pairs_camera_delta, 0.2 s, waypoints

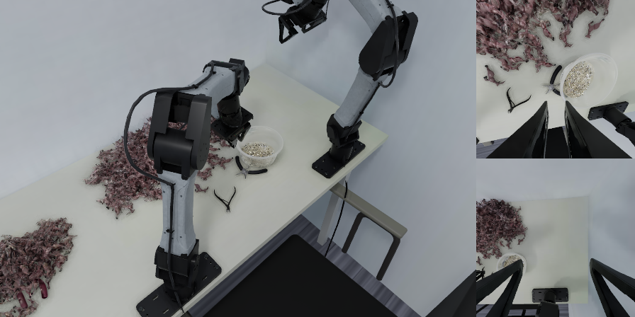R 167 -376 1044, -31 39 87, 75 -47 48, 98. L -7 -50 976, 11 57 81, 71 -62 33, 26. Camera 787, 0 -69 -72

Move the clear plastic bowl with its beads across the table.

L: position x=+11 y=+7 z=+8 rotation rx=-0.9 ry=+1.4 rz=-0.6 grip=-1
